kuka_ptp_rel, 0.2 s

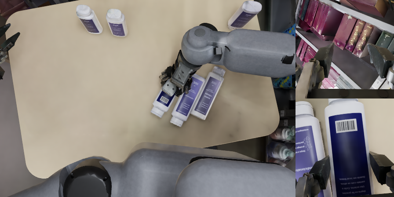R joints 24 66 -74 106 14 -12 -69, 260 45 39, -30 14 -94, 40 92 1, 58. L joints 143 -27 -91 -86 89 0 -69, 349 519 258, 80 -60 -8, 52 75 -40, 52. Camera 146 117 1045, 7 0 -100, 11 -99 0

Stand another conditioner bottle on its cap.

R: PTP_REL {A1 1.68, A2 -0.38, A3 1.29, A4 4.06, A5 -3.13, A6 2.14, A7 1.91}
R: GRIP(16.9)
L: GRIP(52.4)
